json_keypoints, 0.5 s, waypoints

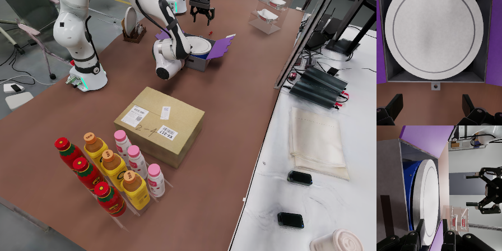R 416 -124 133, -7 98 -20, -1 20 98, 30. L 386 97 187, 0 1 -100, -100 -9 0, 84. Camera 846 -1122 841, -22 55 -80, 90 44 6
{"right": {"points": [424.8, -241.6, 156.2, 416.5, -129.2, 108.0, 416.1, -119.3, 157.0]}, "left": {"points": [386.5, 96.3, 307.2, 334.4, 92.7, 187.3, 438.3, 101.9, 187.2]}}

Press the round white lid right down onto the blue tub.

{"right": {"points": [419.1, -257.5, 160.9, 408.8, -145.9, 111.3, 408.2, -135.4, 160.2]}, "left": {"points": [386.6, 96.3, 307.2, 333.9, 92.8, 187.3, 438.7, 101.9, 187.1]}}
